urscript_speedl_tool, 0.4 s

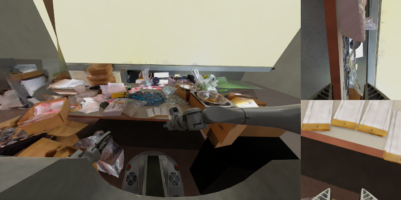R 133 509 466, -16 79 60, 97 0 25, 35. L -297 535 397, 33 0 94, 0 -100 0, 38. Base. Camera 564, 0 51 86, 100 0 0

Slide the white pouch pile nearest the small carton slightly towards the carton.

speedl(in_tool([0.000, 0.000, 0.000, 0.00, 0.00, 0.00]), a=5) # right
rq_move(178) # right
speedl(in_tool([0.000, 0.000, 0.000, 0.00, 0.00, 0.00]), a=5) # left
rq_move(171) # left
set_base([0.050, 0.000, -0.002])
